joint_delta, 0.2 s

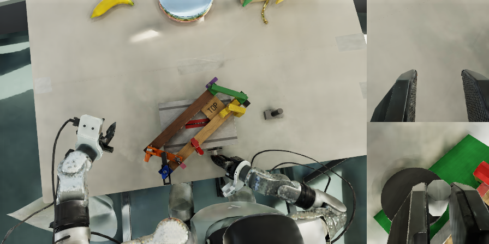R joints -8 -46 44 -46 -80 -10 44, 181 -2 48, 48 63 -61, -2 71 71, 13. L joints -49 116 -64 -4 -94 11 -30, 297 291 170, 70 -30 -65, -39 -92 0, 28. Camera 176 101 833, 16 -2 -99, -10 -99 0

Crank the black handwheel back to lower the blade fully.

R492537523523472499507498 L500500500500500500500501
